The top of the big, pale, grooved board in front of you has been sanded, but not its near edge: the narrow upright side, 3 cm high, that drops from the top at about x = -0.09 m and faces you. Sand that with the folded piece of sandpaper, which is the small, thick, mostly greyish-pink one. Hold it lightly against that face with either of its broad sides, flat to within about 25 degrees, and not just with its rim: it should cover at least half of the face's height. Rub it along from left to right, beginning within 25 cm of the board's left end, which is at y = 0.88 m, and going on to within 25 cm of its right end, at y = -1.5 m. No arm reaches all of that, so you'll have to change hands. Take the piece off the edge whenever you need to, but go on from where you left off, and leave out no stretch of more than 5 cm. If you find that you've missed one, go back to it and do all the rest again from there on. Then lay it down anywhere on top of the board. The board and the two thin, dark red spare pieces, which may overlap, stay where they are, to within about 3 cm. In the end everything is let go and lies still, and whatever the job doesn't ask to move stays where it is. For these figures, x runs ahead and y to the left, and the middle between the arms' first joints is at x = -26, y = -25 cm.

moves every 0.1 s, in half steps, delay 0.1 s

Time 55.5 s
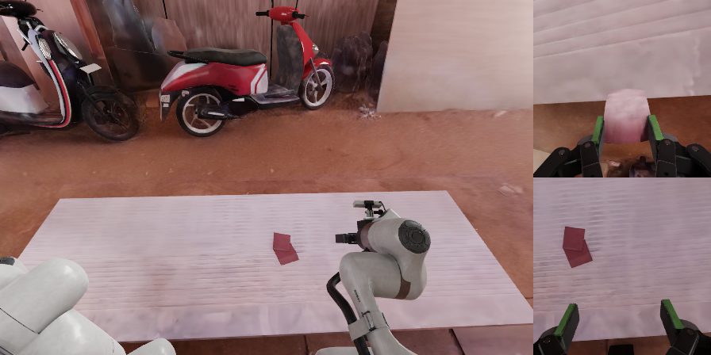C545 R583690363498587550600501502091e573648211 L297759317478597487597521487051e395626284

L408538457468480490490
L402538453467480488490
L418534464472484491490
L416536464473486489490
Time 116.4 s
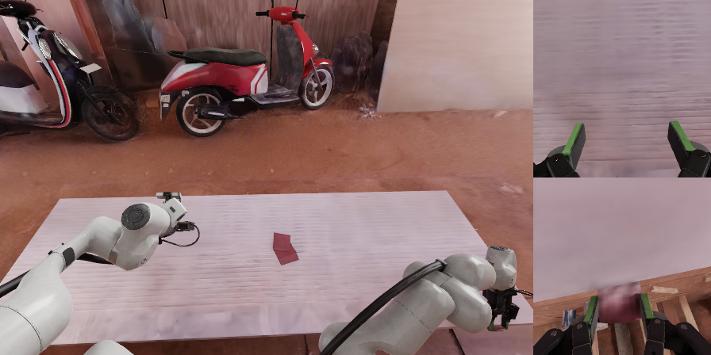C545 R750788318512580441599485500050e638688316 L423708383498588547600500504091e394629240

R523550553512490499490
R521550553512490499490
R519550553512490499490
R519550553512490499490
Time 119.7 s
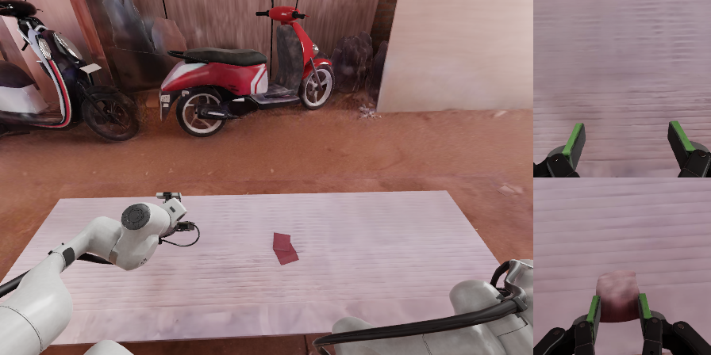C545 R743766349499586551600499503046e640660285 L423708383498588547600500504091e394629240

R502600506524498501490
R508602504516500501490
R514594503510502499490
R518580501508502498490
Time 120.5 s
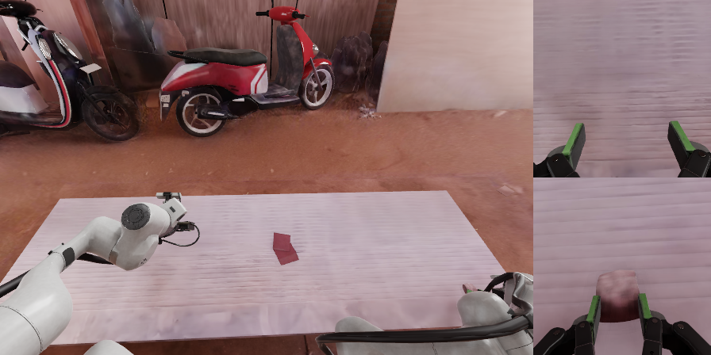C545 R739779351496579561600502504046e644667281 L423708383498588547600500504091e394629240

R522556497506502496490
R522558495506502496490
R522556495
R522550495
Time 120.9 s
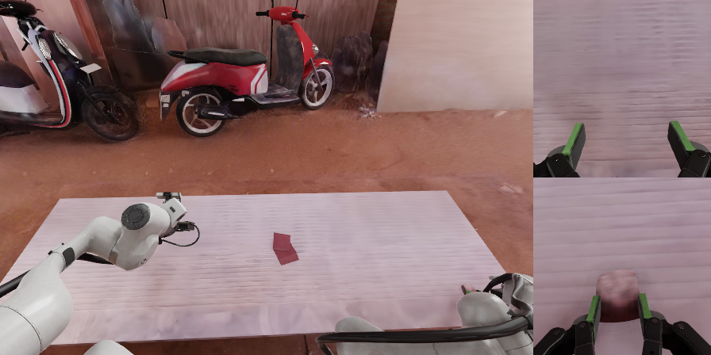C545 R739781351496579561600501505046e645668281 L423708383498588547600500504091e394629240

R522546495
R522540495
R520538495
R520538495
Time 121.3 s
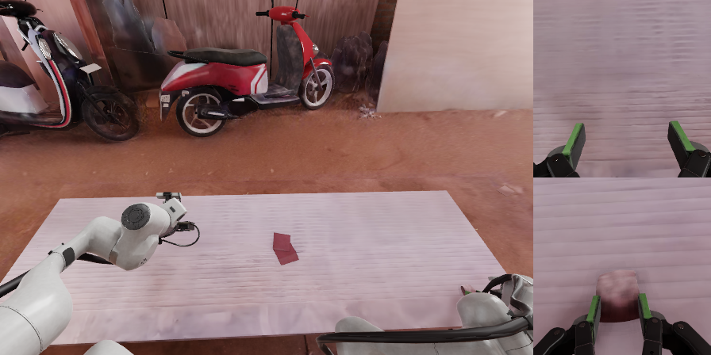C545 R739783351496579561600501504046e645669281 L423708383498588547600500504091e394629240

R520540495
R516540495
R508536496
R502528500
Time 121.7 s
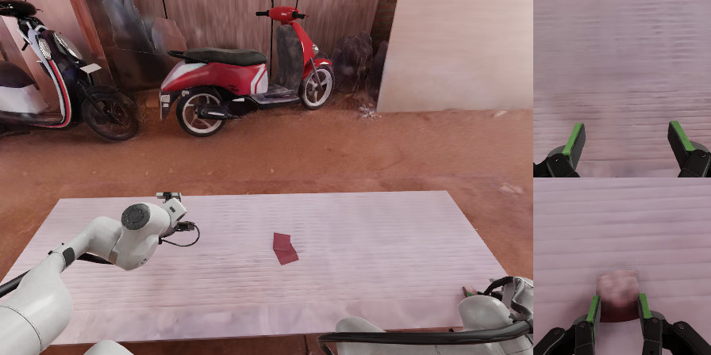C545 R742785350498578563600499504046e646672280 L423708383498588547600500504091e394629240

R498514504
R498502504
R496494504
R494498500
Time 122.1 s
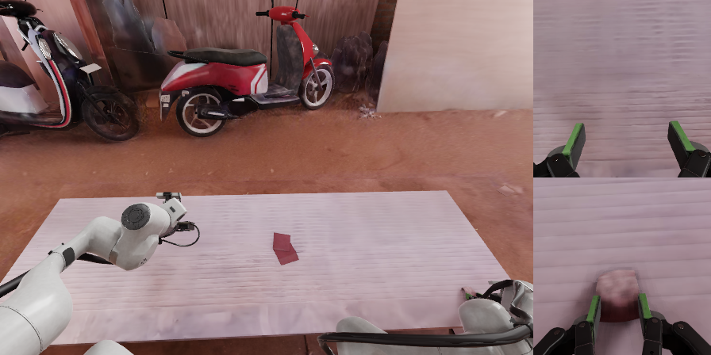C545 R743788351498577564600499503046e648675279 L423708383498588547600500504091e394629240

R494498498
R494498498
R494500498
R494500498
R494498496
R496500494
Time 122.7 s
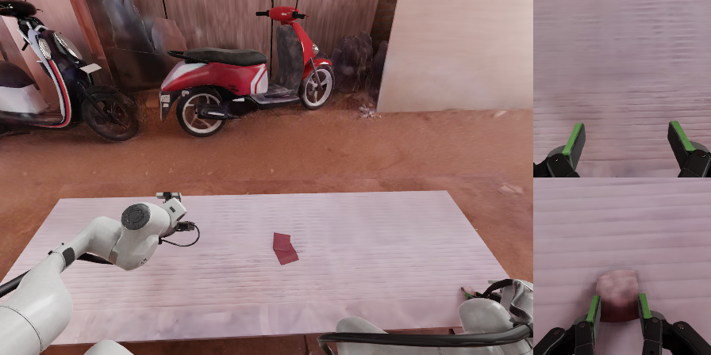C545 R742788351498577564600499504046e648675279 L423708383498588547600500504091e394629240

R496498494
R496498494
R496498496
R496498496
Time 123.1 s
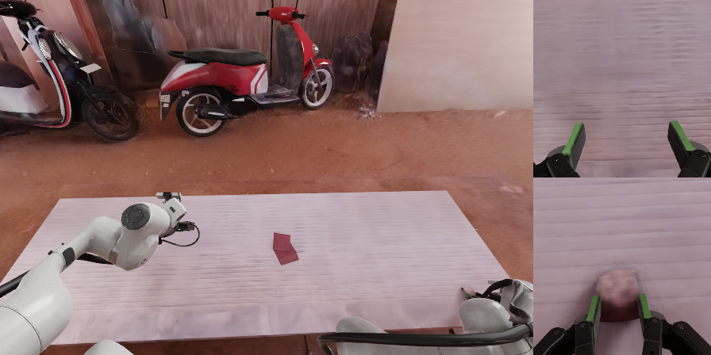C545 R743788351498577564600499504046e648675280 L423708383498588547600500504091e394629240

R494498498
R494498498
R494498500
R496500500498500502540
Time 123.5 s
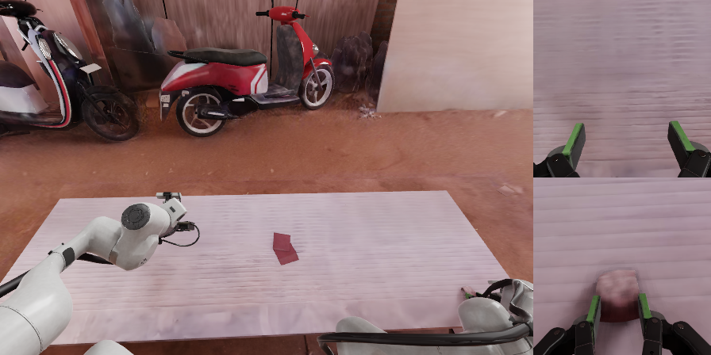C545 R742788351498577563600499504046e647674280 L423708383498588547600500504091e394629240

R498500500498500502540
R498500500498500502540
R498500500500500502537
R500500500500500500524
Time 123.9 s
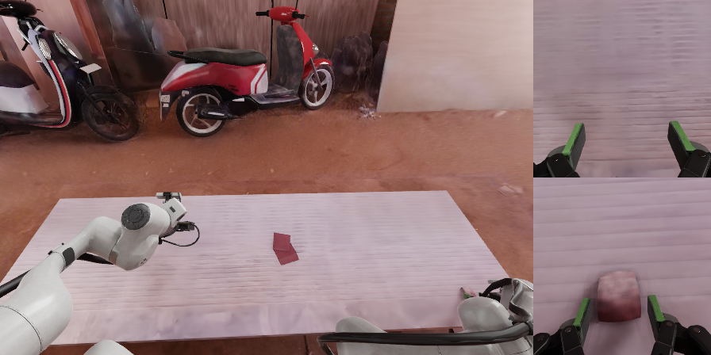C545 R742787351498578563600500503073e647674280 L423708383498588547600500504091e394629240

R500500498500500500511
hold
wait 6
R500472496
R501442490
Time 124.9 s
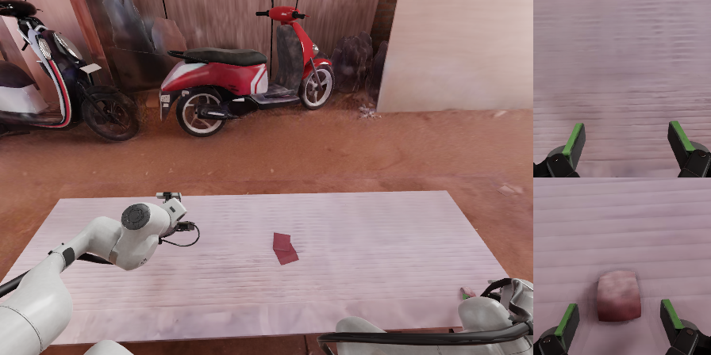C545 R742787350498578563600500503090e647673280 L423708383498588547600500504091e394629240

R499402484
R495370476
R491356472
R488356469
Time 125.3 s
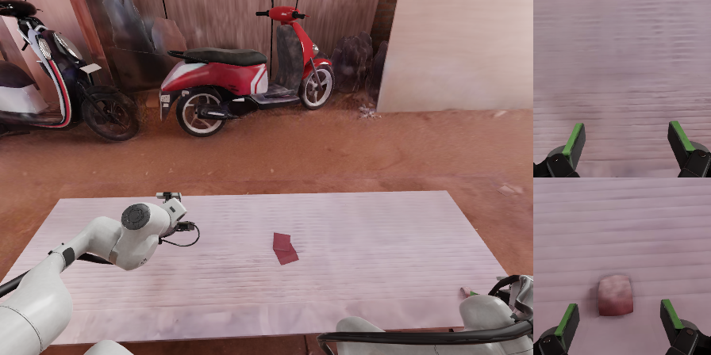C545 R744774349499578563600499503090e644667279 L423708383498588547600500504091e394629240

R487404477
R487454485
R488494495
R492514500
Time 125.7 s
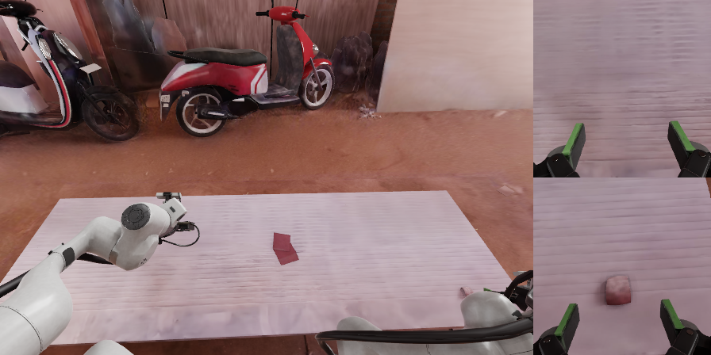C545 R743757346499578562600499503090e638657277 L423708383498588547600500504091e394629240

R498514502
R504508502
R508504502
R508504502
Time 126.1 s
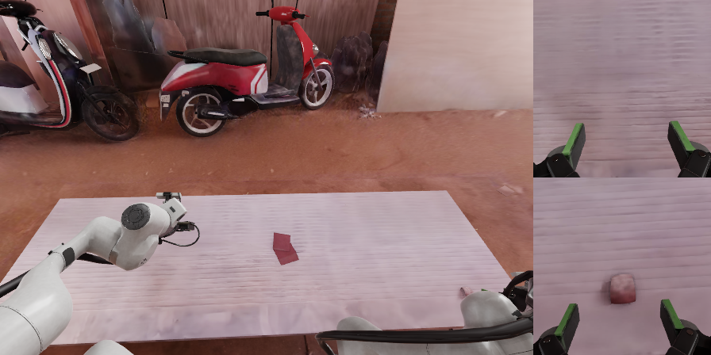C545 R741759345498578562600500503090e638656277 L423708383498588547600500504091e394629240

R508504502
R508502504
R508502504
R508500504
R508498504
R506498504
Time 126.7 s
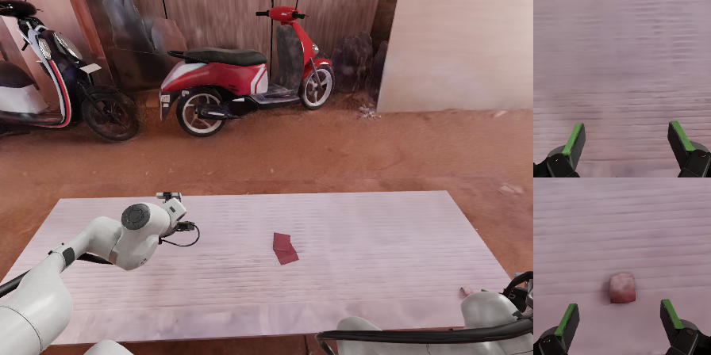C545 R742759345498578562600500503090e639657277 L423708383498588547600500504091e394629240

R504498504
R502498504
hold
hold
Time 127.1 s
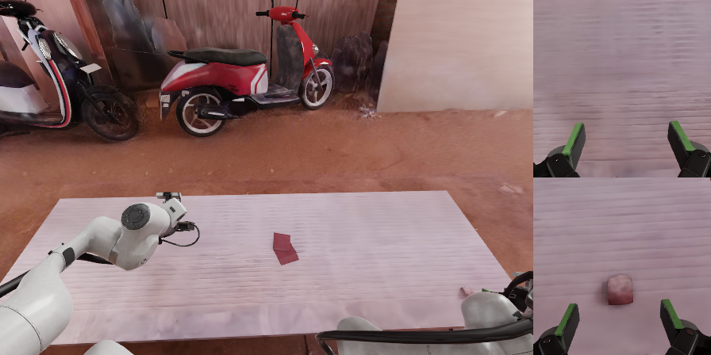C545 R742759346498578563600500503090e639657277 L423708383498588547600500504091e394629240

hold
hold
hold
hold
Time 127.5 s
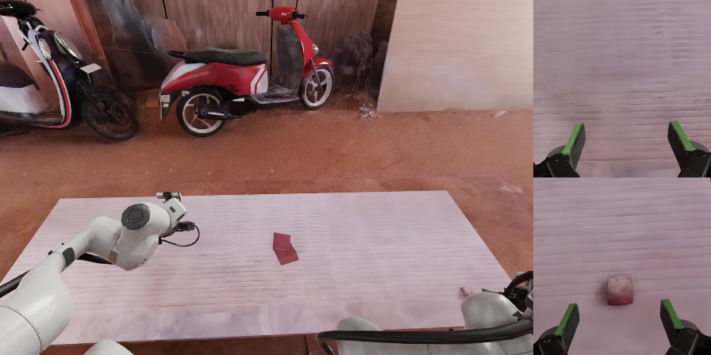C545 R742759346498578563600500503090e639658277 L423708383498588547600500504091e394629240

hold
hold
hold
hold
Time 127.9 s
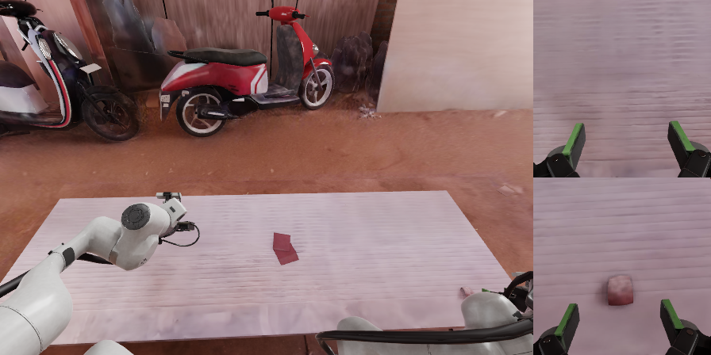C545 R742759346498578563600500503090e639658277 L423708383498588547600500504091e394629240

hold
hold
hold
hold
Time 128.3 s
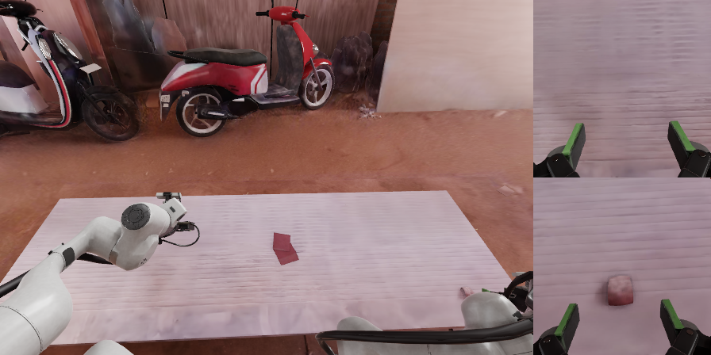C545 R742759346498578563600500503090e639658277 L423708383498588547600500504091e394629240

done
